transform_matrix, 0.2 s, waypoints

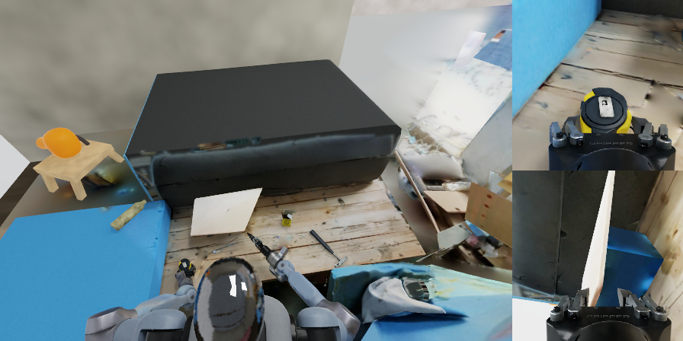R 551 10 157, 74 67 -10, 5 -21 -98, 41. L 420 404 23, 70 33 -63, 42 -91 0, 72. Camera -93 -65 1387, 69 2 -72, -1 -100 -3
right matrix: 0.676 0.053 0.735 0.551 -0.712 -0.211 0.669 0.010 0.190 -0.976 -0.105 0.157; gripper: 0.041
left matrix: 0.574 0.423 0.701 0.420 0.269 -0.906 0.326 0.404 0.773 0.002 -0.634 0.023; gripper: 0.072

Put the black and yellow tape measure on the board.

right matrix: 0.705 0.087 0.704 0.549 -0.651 -0.312 0.692 -0.018 0.280 -0.946 -0.164 0.157; gripper: 0.042
left matrix: 0.574 0.423 0.701 0.420 0.269 -0.906 0.327 0.404 0.774 0.001 -0.634 0.023; gripper: 0.030
